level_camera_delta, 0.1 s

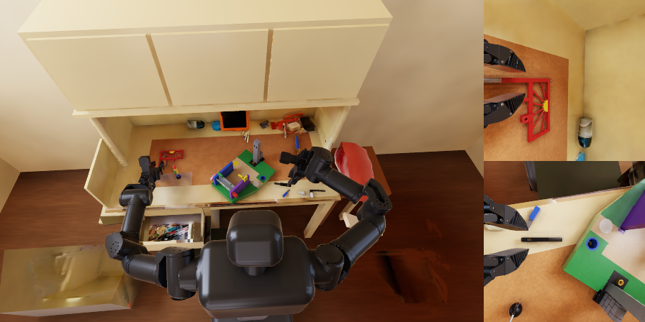R 238 1173 666, -25 97 4, 16 0 99, 29. L -484 1213 794, -3 50 87, 100 -2 5, 33. Camera 1249, -1 83 55, 100 1 0

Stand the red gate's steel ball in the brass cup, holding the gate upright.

R500500500500500500499 L497512512500499500501
